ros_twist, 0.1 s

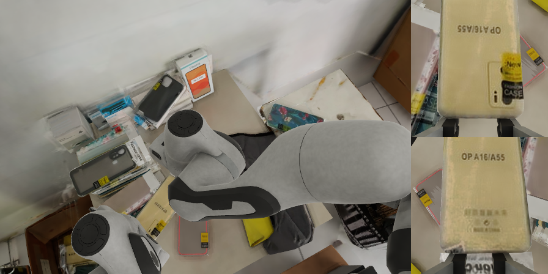R 477 45 134, -9 11 -99, 88 47 -3, 21. L 393 210 134, 4 -11 -99, -88 -48 2, 35. Camera 250 89 962, 35 -17 -92, -43 -90 0

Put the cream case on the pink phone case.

right_twist: {linear: {x: -0.034, y: -0.068, z: -0.079}, angular: {x: 0.03, y: 0.03, z: 0.27}}
right_gripper: {position: 0.022}
left_twist: {linear: {x: -0.065, y: -0.090, z: -0.077}, angular: {x: 0.00, y: -0.01, z: 0.26}}
left_gripper: {position: 0.037}
